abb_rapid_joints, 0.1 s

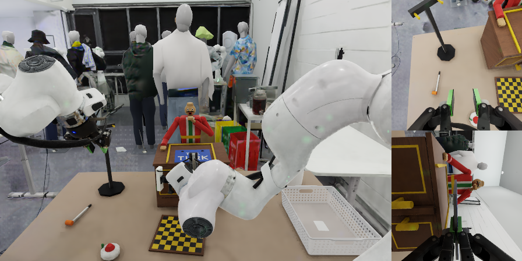R joints 1 0 56 -138 -118 112 56, 483 -8 238, 100 4 1, -1 0 100, 6. L joints -39 -49 17 -150 33 133 -35, 427 295 308, 57 -5 -82, -7 -100 1, 35. Camera -309 -22 623, 94 0 -33, 0 -100 -1
T_ROB_R: MoveAbsJ [1.3,0.1,56.2,-137.6,-117.9,112.1,55.5], vmax, fine, tool0;
T_ROB_R: g_MoveTo 5.9;
T_ROB_L: MoveAbsJ [-39.1,-49.0,16.9,-149.5,33.1,132.7,-34.7], vmax, fine, tool0;
T_ROB_L: g_MoveTo 34.6;

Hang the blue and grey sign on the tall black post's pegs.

T_ROB_R: MoveAbsJ [1.1,-0.5,56.3,-137.5,-117.2,112.8,55.1], vmax, fine, tool0;
T_ROB_R: g_MoveTo 0.0;
T_ROB_L: g_MoveTo 34.4;
